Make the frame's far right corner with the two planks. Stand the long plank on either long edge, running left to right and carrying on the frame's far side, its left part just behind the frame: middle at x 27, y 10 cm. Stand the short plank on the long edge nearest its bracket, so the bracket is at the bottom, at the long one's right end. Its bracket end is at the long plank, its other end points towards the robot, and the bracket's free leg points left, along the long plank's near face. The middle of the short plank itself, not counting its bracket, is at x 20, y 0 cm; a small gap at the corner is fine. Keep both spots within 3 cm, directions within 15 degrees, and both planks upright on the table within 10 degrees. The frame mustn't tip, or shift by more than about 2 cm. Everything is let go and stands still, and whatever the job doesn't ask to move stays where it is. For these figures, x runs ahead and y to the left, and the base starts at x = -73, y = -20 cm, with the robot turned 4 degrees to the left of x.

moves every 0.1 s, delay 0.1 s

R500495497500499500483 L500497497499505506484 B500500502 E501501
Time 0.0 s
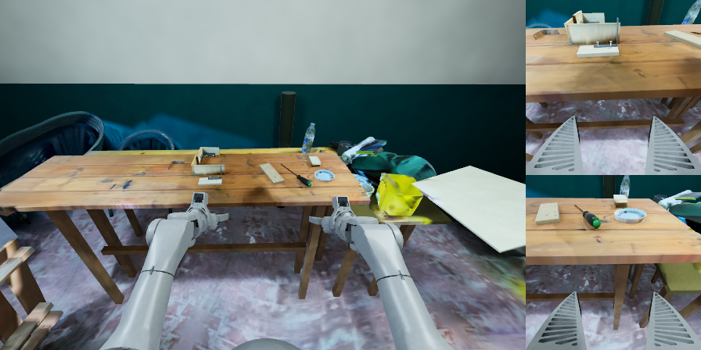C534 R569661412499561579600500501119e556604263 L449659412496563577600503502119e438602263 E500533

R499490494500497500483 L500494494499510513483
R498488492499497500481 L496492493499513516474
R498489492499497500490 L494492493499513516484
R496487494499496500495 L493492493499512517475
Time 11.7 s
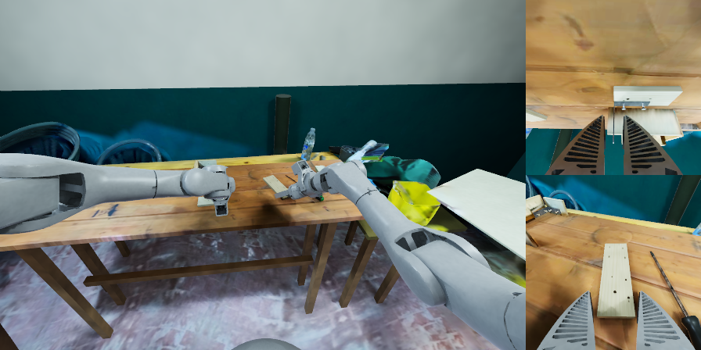C534 R525647436463566565588502548078e561584298 L457638428490564577401501486030e414538315 E500533

R501499501
R501499501
R501499501
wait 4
R501500500500500500460 L500500500499500500470
R500500500500500500460 L500500500499500500470
R500501500499500500460 L500501500500500500490
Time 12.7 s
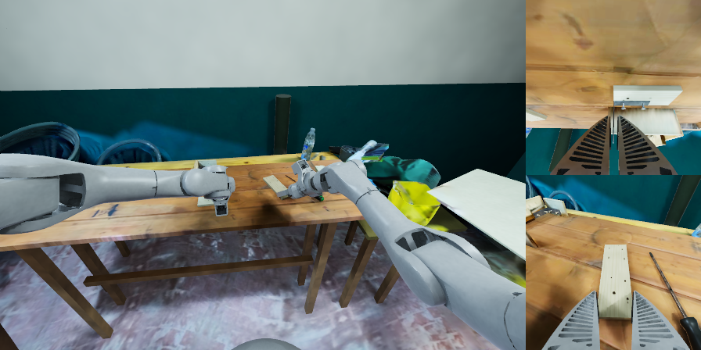C534 R525646437463566566588501548056e561584298 L457638428490563577401501486002e414538315 E500533

R500501500499500500460
R500501500500500500460
R500502500500500500460
R499492498 L501491497
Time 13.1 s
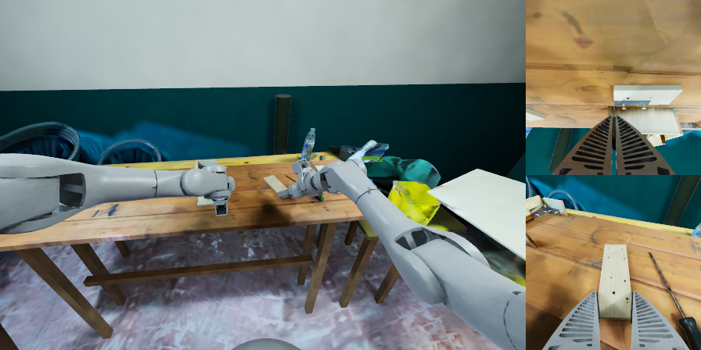C534 R526646437464566565588501548056e561584298 L457638429490563577401501486002e413538314 E500533

R500481497 L501481496
R500465496 L500464496
R501455495 L499453495
R501449495 L487455496
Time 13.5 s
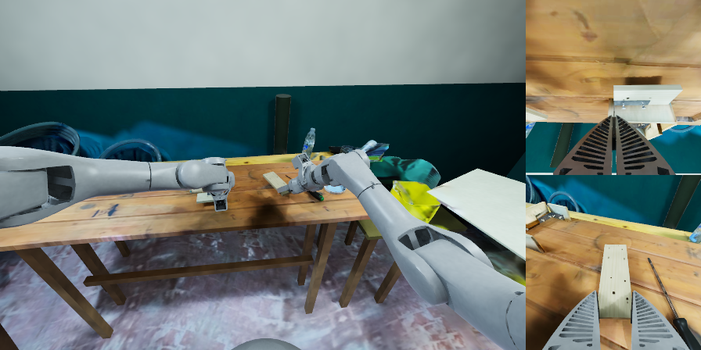C534 R525635434464567565588501548056e563583299 L457627426490563577401502486002e409533312 E500533

R501447496 L475463497
R501467498 L467475498
R500486501 L469483499
R500498500 L474489498
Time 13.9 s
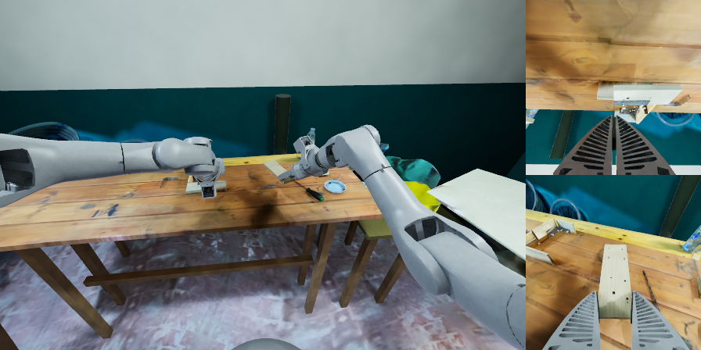C534 R525622433464567565588501548056e564581301 L447616425490563577401501486002e401526308 E500533

R500498501 L485493499
R500498501 L489496499
R500498501 L489497499
R500498501 L487496499
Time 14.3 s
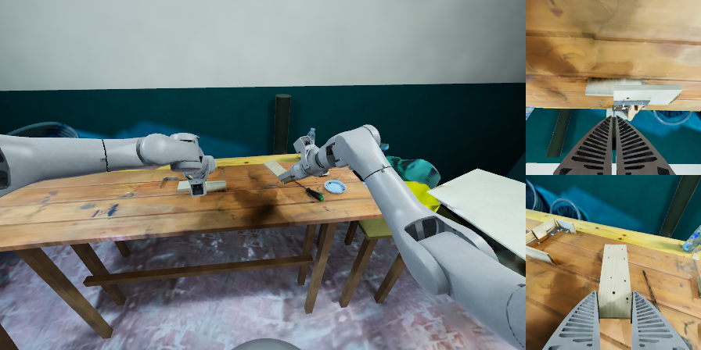C534 R525622433464567565588501548056e564581301 L441615425490563577401502485002e398524304 E500533

R500498501 L490496499
L492497500
L494498500
Re506498501 L494498500
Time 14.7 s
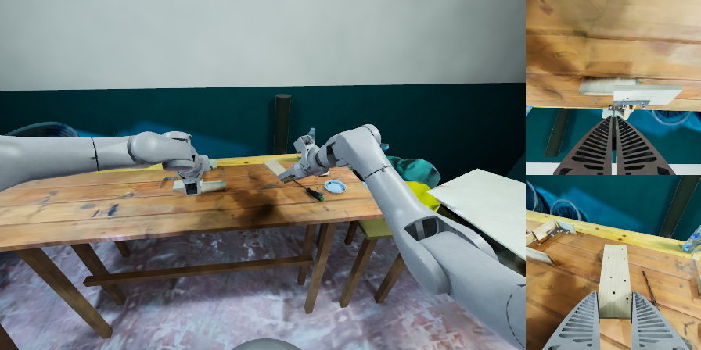C534 R525621433464566565588501548056e564581301 L437614425490563577401502485002e396524302 E500533

Re507498502 L494498500
R503501501 L494497500
L495497500
L497498500
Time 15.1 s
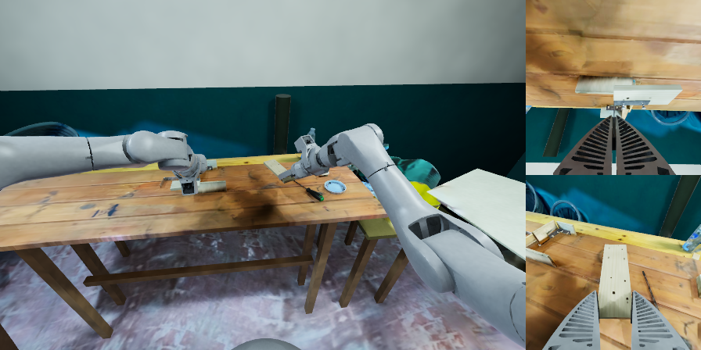C534 R526621433464566565588502547056e566581302 L435614425490563577401502485002e395523302 E500533

hold
hold
hold
hold
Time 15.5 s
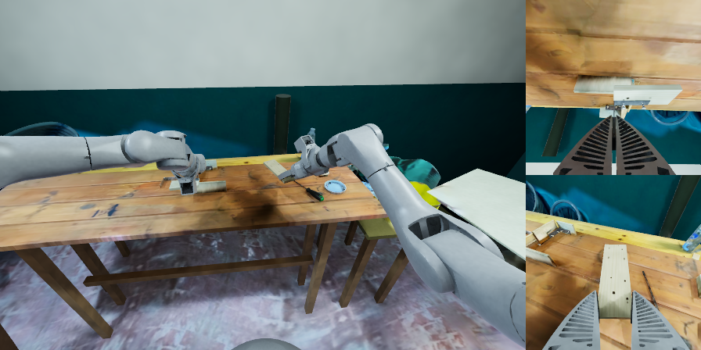C534 R526621433464566565588501547056e566581301 L435614425490563577401502485002e395523301 E500533

hold
hold
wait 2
R494501500500500501490e498502499
R478503499502498504490e494507494
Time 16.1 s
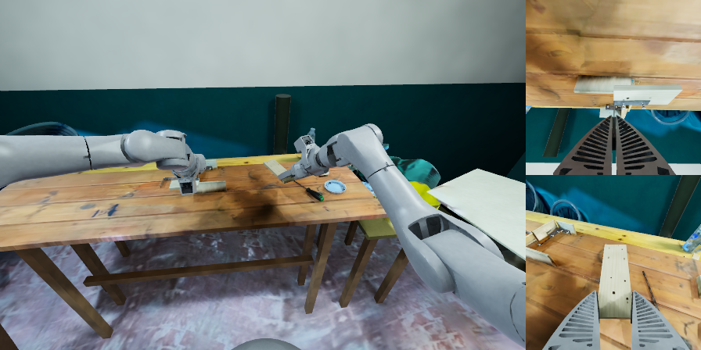C534 R525621433464566566588501547056e565582300 L435613425490563577401501486002e395523301 E500533

R456505496504497509490e488515486
R437505491506497514490e483521477
R427499488507499519490e479525470
R426494486507502523490e475526464
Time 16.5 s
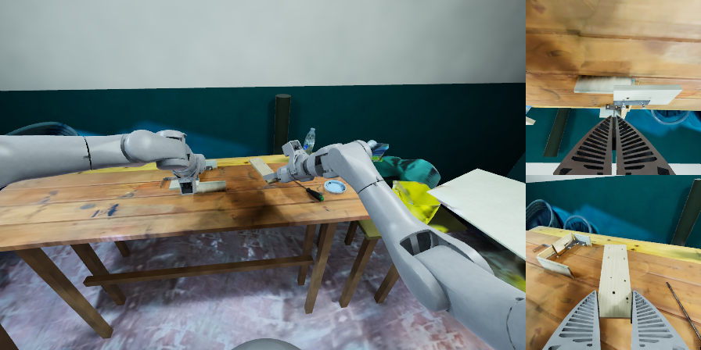C534 R502621431451553569585512551056e559588293 L435613425490563577401501486002e395523301 E500533

R433487484506505526490e473525459
R446482483505509528490e472523455
R466481485503513529490e472520453
R485485487500516529490e472515453
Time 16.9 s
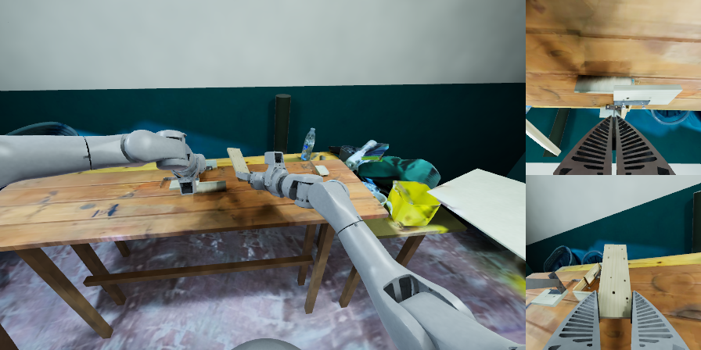C534 R480613425444526579580540544056e549596277 L435613425490563577401501486002e395523301 E500533

R502491489497519528490e474511455
R515498490495519525490e477507460
R521504490495517520490e480504466
R521508492495513515490e485501474
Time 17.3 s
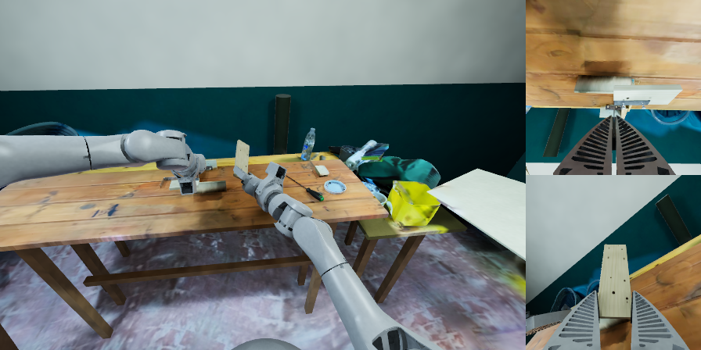C534 R484611421459512591570568522056e541600263 L435613425490563577401501486002e395523301 E500533

R516507495496508510490e491500484
R508504498498504504490e496500493
R504501500
hold
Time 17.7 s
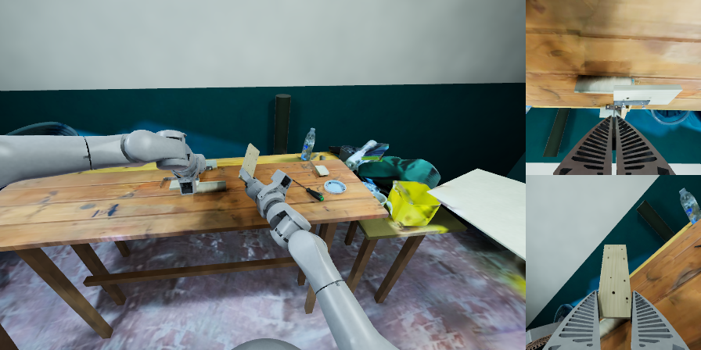C534 R488613420465513593566574514056e538600257 L435613425490563577401501486002e394523301 E500533

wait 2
B506505495
B509509490
B513512485
B515515483
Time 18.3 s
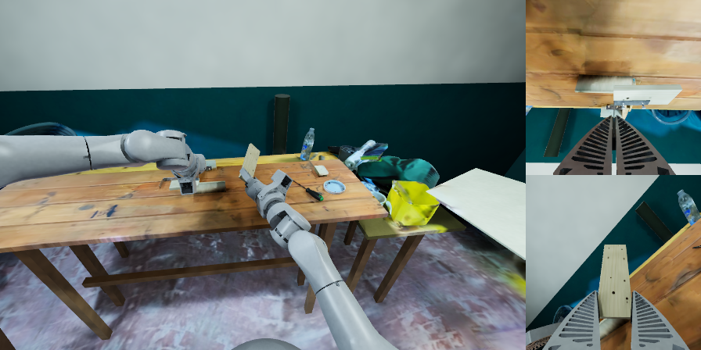C534 R488613420466513593565574514056e537600258 L435613426490563577401501486002e394523303 E500533

B516516482
B516516482
B516516482
B516516482
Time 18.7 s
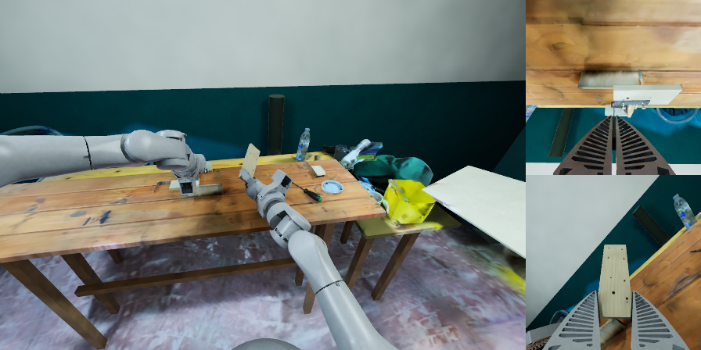C534 R492617424466513593565574514056e541604261 L439617430490563577401501487002e398527307 E500533

B516516482
B516516482
B516516482
B516516482
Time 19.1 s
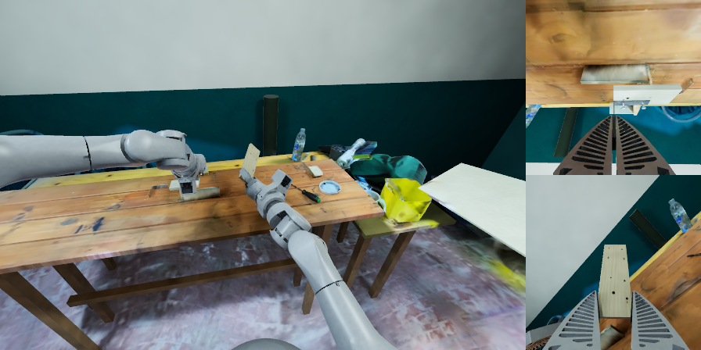C533 R490611421465513593565574515056e540598259 L437611426490563577401501485002e397521302 E500533

B516516482
B516516482
B516516482
B516516482
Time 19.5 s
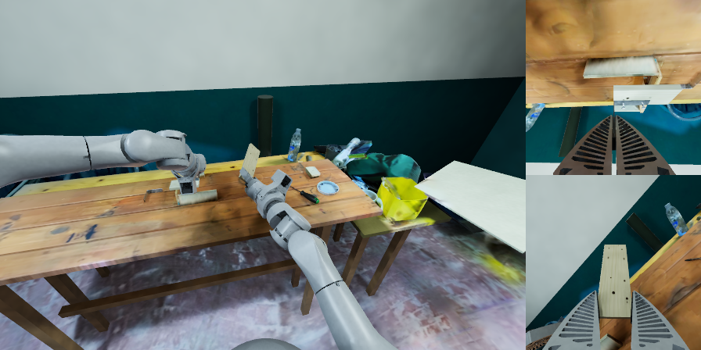C534 R486615420465513593565574515056e537601258 L433615425490563577401501485002e393524302 E500533

B516517482
B516517482
B516517481
B516517482
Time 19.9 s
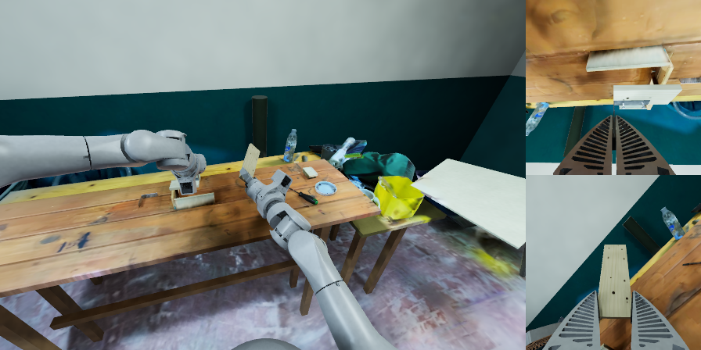C534 R489615422465513593565574515056e540602260 L437616427490563577401501485002e397525303 E500533

B516516482
B516516482
B516516482
B516516482
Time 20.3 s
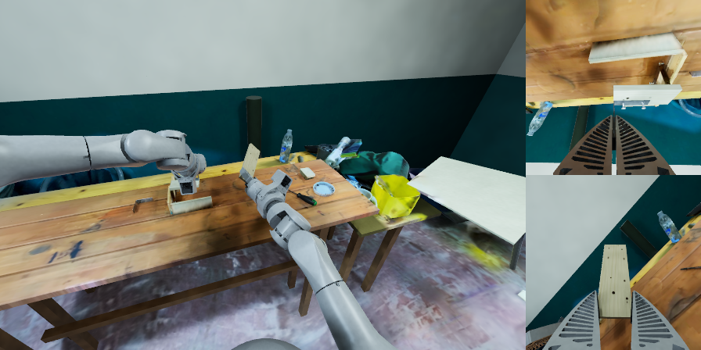C533 R492613422465513593565574514056e542599259 L439613427490563577401501486002e399522303 E500533

B516517482
B516517482
B516517482
B516517482
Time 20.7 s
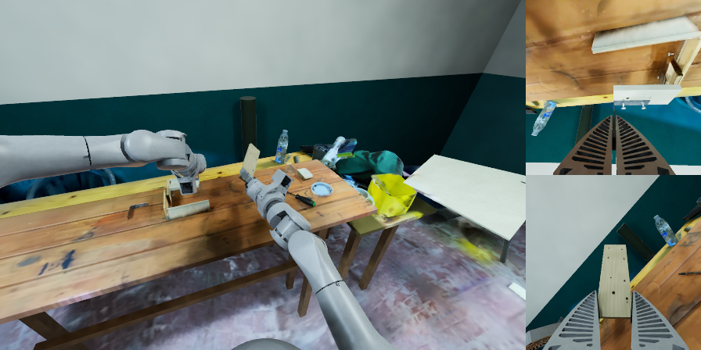C533 R486615422466513593565574514056e536601259 L434615427490563577401501486002e393524304 E500533

B516516482
B516516482
B516516482
B516516482
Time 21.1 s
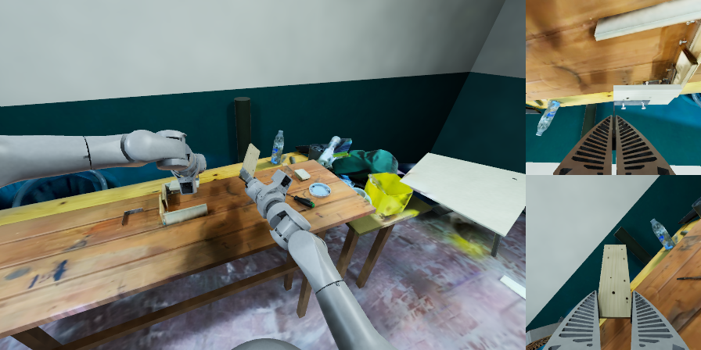C534 R486613421466513593565574514056e535599259 L433613427490563577401501486002e392523303 E500533

B516517482
B516517482
B516517482
B516517482
